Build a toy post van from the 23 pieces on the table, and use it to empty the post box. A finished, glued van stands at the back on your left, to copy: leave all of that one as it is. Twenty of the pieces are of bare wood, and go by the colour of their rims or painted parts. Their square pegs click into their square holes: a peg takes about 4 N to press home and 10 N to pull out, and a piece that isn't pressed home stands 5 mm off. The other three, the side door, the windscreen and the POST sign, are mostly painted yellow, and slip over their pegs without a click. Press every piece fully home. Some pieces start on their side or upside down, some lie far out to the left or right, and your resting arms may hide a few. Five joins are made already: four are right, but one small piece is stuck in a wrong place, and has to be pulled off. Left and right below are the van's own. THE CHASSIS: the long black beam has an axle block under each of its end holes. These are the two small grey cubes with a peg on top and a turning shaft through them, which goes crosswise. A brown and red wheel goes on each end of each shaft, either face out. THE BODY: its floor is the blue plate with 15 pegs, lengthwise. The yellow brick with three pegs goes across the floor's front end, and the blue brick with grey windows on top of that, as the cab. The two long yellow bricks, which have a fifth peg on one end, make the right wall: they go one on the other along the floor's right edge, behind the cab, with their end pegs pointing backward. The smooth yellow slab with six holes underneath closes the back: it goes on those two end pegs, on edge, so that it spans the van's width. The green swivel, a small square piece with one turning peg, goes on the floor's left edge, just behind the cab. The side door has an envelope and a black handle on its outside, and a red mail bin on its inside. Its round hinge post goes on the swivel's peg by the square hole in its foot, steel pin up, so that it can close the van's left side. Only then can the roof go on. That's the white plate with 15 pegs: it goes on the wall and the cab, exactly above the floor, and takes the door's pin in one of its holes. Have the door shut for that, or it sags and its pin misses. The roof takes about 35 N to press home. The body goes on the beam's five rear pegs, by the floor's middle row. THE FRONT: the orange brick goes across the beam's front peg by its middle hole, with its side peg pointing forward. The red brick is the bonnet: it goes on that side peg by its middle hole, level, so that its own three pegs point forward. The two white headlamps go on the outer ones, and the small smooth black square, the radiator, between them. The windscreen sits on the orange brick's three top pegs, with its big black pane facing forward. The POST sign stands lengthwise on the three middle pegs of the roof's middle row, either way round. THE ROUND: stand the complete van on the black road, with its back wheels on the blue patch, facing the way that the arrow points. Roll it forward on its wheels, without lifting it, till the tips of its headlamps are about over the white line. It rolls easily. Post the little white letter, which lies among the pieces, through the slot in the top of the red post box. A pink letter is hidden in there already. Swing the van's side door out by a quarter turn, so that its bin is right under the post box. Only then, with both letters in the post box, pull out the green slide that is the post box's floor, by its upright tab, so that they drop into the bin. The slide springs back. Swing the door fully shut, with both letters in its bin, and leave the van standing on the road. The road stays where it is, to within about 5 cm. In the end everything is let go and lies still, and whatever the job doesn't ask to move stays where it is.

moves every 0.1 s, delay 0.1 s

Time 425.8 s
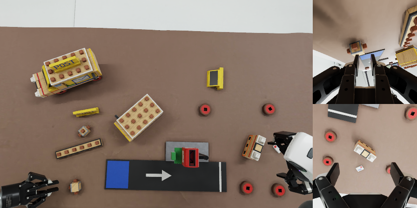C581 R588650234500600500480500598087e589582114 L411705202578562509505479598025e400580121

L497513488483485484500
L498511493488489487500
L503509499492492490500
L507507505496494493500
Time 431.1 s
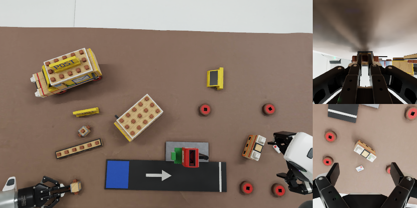C581 R588650234500600500480500598087e589582114 L418716198586549512486501599013e394578140

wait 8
L500490500
L500480500
L496463506
L492447513
L487445519503500507490
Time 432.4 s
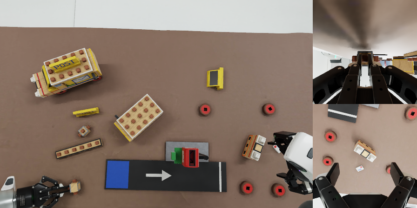C581 R588650234500600500480500598087e589582114 L418712199586549511487501599013e395578136

L483450522507500514490
L485460519509501520490
L488469517509502524490
L491477515509503526490
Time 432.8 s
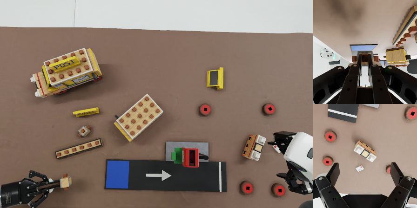C581 R588650234500600500480500598087e589582114 L414699207581557513490492599013e401580120

L493483514509503527490
L497488513509504527490
L500491513508504527490e532522459
L504494512508504527490e530522463
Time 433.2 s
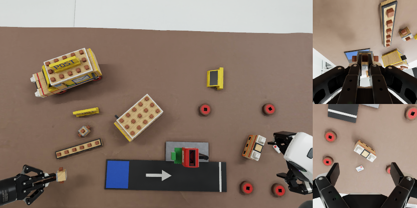C581 R588650234500600500480500598087e589582114 L412693214563576517500479598013e410585106

L505496511507504528490
L506497510507504528490
L507498510507505527490
L507499509506505527490
